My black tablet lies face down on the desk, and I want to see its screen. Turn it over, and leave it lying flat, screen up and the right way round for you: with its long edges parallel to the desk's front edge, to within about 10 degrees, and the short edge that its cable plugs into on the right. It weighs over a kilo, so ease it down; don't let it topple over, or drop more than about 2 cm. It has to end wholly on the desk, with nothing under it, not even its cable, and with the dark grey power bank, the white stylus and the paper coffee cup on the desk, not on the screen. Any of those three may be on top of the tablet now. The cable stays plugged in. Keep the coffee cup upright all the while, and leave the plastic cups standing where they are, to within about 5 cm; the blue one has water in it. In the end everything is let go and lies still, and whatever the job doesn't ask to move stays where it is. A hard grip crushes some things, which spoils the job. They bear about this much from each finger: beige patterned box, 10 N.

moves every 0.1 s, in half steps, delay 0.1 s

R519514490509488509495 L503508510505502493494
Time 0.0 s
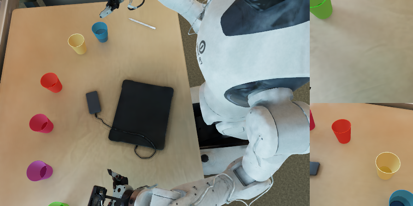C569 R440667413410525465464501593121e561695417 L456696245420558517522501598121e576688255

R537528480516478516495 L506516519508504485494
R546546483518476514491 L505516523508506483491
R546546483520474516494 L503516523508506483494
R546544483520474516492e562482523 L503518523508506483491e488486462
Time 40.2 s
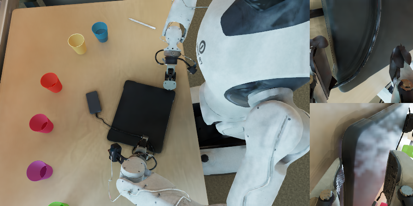C569 R519740355494547412496412454044e551658463 L490741293513579559518439577061e545656222

R488472480492502503500 L520494535508506497500
R484466478481502504500 L520494535508506497500
R483458476471502507500 L520494535508506497500
R481458472467502506500 L520494535508506497500
R479458469465502506507 L520494535508506497500
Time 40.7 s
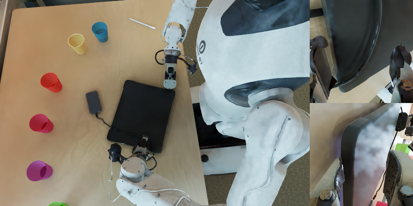C569 R519739355494539408497408461044e551659462 L490741292513579559518439577061e545656222

R476458465469504504500 L522494537508506497500
R470458460473504505500 L522494537508506497500
R472458463477504505500 L524494539508506497500
R472458466483506506500 L525494541509506495500
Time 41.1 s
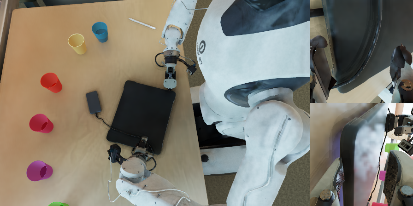C569 R519739354496529404497404471044e551662460 L490741292512580559518440578062e545656222

R471456468485506506500 L527494541511506495500
R471456468485506506500 L527494541511508495500
R471456468485506506500 L529494542511508495500
R471456468485506506500 L529494544511508495500
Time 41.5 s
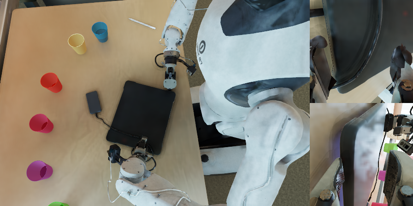C569 R519739354495528404497404472044e551663460 L489741291512580559518440578062e545656222

R471456468485506506500 L529494544511508495500
R473456469485506506500 L529494544511508495500
R473456469485506506500 L529494544511506495500
R471456468485504506500 L529494544511506495500
R500500500500500500500 L529494544511508495500
L529494544511508495500
R496492496 L527494541509508495500
R495484493 L524494535508506497500
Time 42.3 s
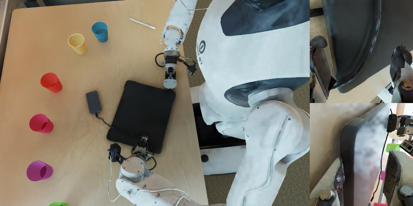C569 R519740355496530405496404471043e551662460 L490741292513579559518439577062e544656222

R495484493 L524494535508506497500
R495484493494502501500 L524496535508506497500
R495484493494502501500 L522496533506506497500
R497484494 L523496531506506497500
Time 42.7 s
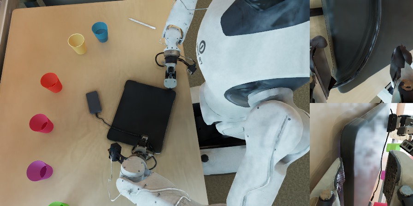C569 R520740356496529405496404471043e551662460 L490740293513579560518439577062e545657222

R496484496 L523496531506506497500
R496484496 L521496531508504497500
R497484494 L519496528506504497500
R497484494 L519496526506504497500
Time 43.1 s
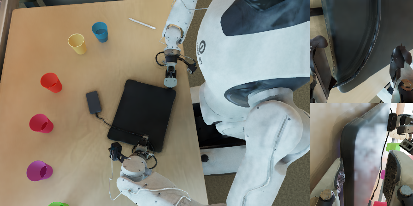C569 R520740357495529405496404471043e551661461 L491740294513579560518439577062e545657222

R495484493 L517496526506504497500
R495486491 L517496526506504497500
R495486489 L517496524506506497500
R495486489 L517496524506506497500
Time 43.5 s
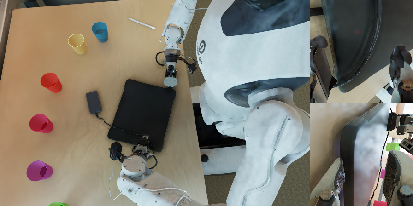C569 R520740357495529404496404471043e551661461 L491740294513579560518438577061e545657222

R495488489506502503514 L517496524506504497500
R495490487515504506500 L517496524506504497500
R497488488522504505500 L515496524504504496500
R497492490526502501495 L513496524504504498500
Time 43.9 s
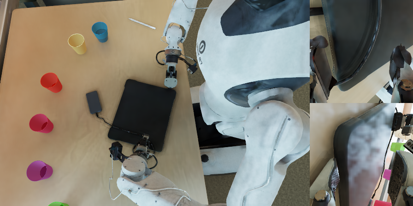C569 R520740356493538408497407462055e551659462 L491740294514578560518438576061e545657222

R497490490530500500500 L513496524506504499500
R497488490532500500504 L512496521506504499500
R495486487532500500510 L512496520504504498500
R495488487534500500508 L510496519
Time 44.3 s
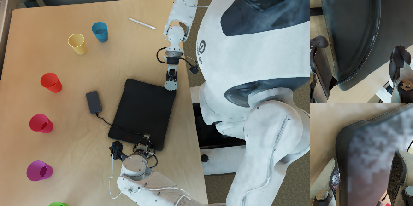C569 R520741356494560420495420440056e550656464 L492740295515578561519438576060e544657222

R494490485536500500508 L508496517
R494490479534500498506 L505496511
R493492477532500500508 L503498506
R493494475532498500505 L504498504
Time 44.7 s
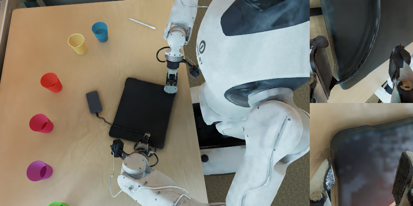C569 R520742355495581441493441420067e548660461 L493740297516577561519437575060e544657223

R496492479518498500500 L504498504
R498490482e475506489 L502498504
R498490486e482496498 L502498504
R497490488 L502498504
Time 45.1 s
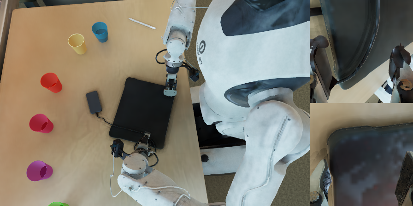C569 R519742354496588453493453412072e543665457 L493740297516577561519437575060e544657223

R499490488 L502498504
R499490488 L502498504
R497490488 L502498504
R497490488 L502498504
R499490488 L502498504
R499490488 L502498504
R497490488 L502498504
R499494492 L502498504
R500498496 L502498504
R500500496 L502498504
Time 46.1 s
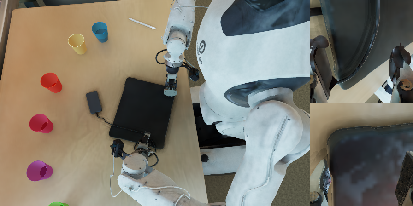C569 R520742354496588452493452413072e543665457 L493740297516577561519437575060e544657223

R502500502 L502498504
R501498506e491480511 L502498504
R503498510496500500500e490474513 L502498504
R499498508 L502498504
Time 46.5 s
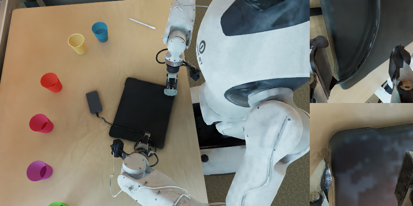C569 R520742354496587450494450414071e542663458 L493740297516577561519437575060e544657223

R499500506 L502498504
L502498504
L502498504
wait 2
R500504498 L501498506
R498508496 L501498510
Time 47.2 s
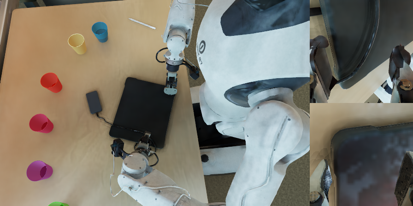C569 R520742355496586450494449414071e542661459 L493740297516577561519436575060e544657223

R497504490 L503498510
R494498483502500502500 L505498511502502500500
R490494479 L508496515
R489490477 L512496520
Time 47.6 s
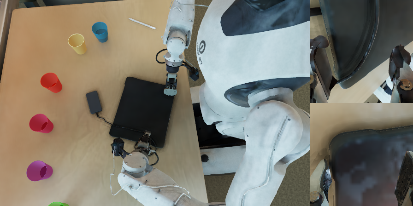C569 R520744355496588452493452413072e541663458 L493740298516578561519437575060e544658223

R489488477495500505500e481502492 L514496522502504498500
R487486474493500507500e481498494 L515496526502506498500
R485482470489498507500 L519496530504506498500
R484480468489498507506 L520494533504506496500
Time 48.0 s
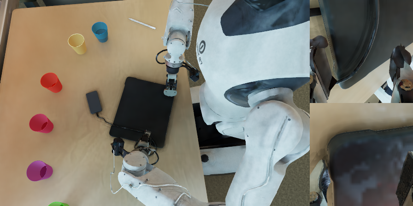C569 R520744354496588453493453412075e539663457 L493740298516579560519438576061e544658223

R485482470489500507500 L520494533506506497500
R485482470489500507500 L521494531506506499500
R485482470489500507500 L519494530506506499500
R485482470489498507500 L521494531506506497500
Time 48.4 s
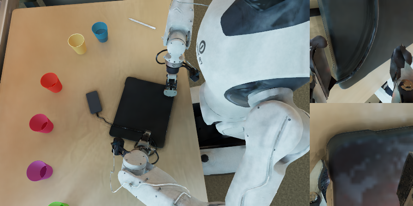C569 R520744354496588453493453412076e539662457 L493740298516579559519439577062e544658223

R485482470489498507500 L519494530508504497500
R485482470489500505500 L519494530508504497500
R485482470489500505500 L521494531506506497500
R485482470489500507500 L521494531506506497500
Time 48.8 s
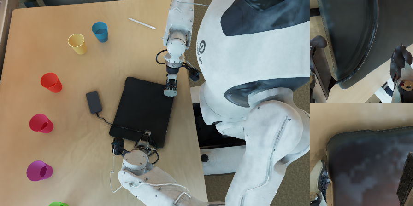C569 R520744354496588453493453412076e539662457 L493740298516579559520439577063e544658223

R485482470489500507500 L519494530508504497500
R485482470489498507500 L519494530508504497500
R485482472491498507500 L521494531508506497500
R485482472491500505500 L521494531508506497500
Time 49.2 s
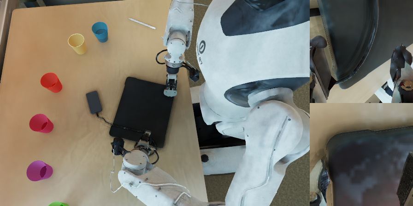C569 R520744354496588453493453412077e539662457 L493740298516579559520439577063e544658223

R483478474481500508500 L521494531506504497500
R483472476473498509500 L521494531506504497500
R483466476463498510500 L521494531508506497500
R500500500500500500500 L500500500500500500500
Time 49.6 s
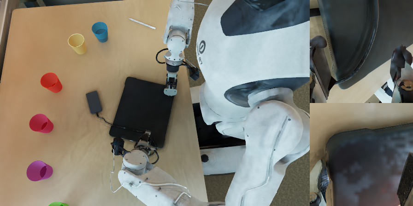C569 R520743354495583445494445417077e540660459 L493740298515579559519439577063e544658223

R500500500500500500500
R497490492490500501500 L502500502
R497488490486500502500 L502500500
R499490494492500501500 L500500498
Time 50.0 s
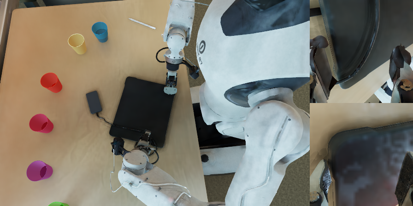C569 R520743355495583444493444417073e541658460 L493740298516579559519439577061e544657223

R499490494 L500500496
R499492494 L500500496
R499492492
R499492492
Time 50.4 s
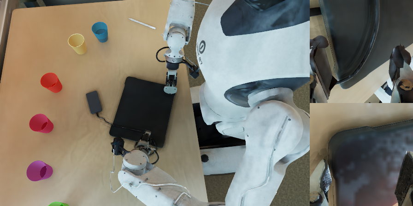C569 R520742356495582443493443418072e542657461 L493740298516579559519439577060e544657223

R499492492
R499494490502498502500 L502500498
R497496488504498500500 L504500500502500498500
R492492481504498502500 L509500507
R489488477504498504500 L513498512504502496500
R487480470493498505500 L516498518504504496500
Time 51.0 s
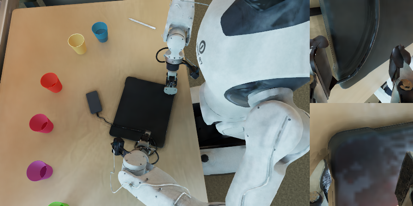C569 R520743355496585447494447416073e541658460 L493740298516579559519439577060e544657223

R486474466483498506500 L520498522502504496500
R486466468471500509500 L519496526504504496500
R485460470463500510500 L521494531506506497500
R485456474459498509500 L523494531506506497500
